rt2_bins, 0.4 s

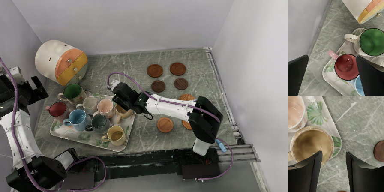R 292 35 139, 64 37 -67, 69 -67 29, 44. L 283 455 258, 75 30 -59, 37 -93 0, 91. Camera -140 -40 909, 50 -2 -87, -7 -100 -2

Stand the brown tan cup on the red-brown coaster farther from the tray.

0 132 129 121 128 128 128 135 128 128 128 128 128 128 3
